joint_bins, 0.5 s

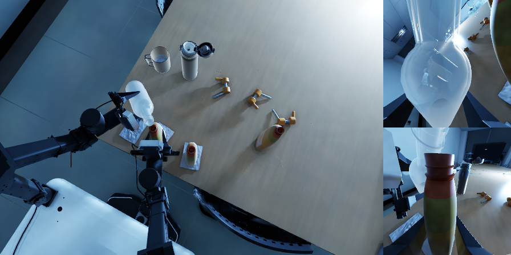R joints 42 106 47 55 17 2, 406 6 135, 89 44 -12, 44 -90 -2, 41. L joints -21 104 53 46 7 53, 478 107 164, 89 -45 -11, -36 -52 -77, 72. Camera 306 -190 973, 21 11 -97, 46 -89 0

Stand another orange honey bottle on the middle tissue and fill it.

129 123 121 127 127 128 217 173 129 130 122 186 124 93
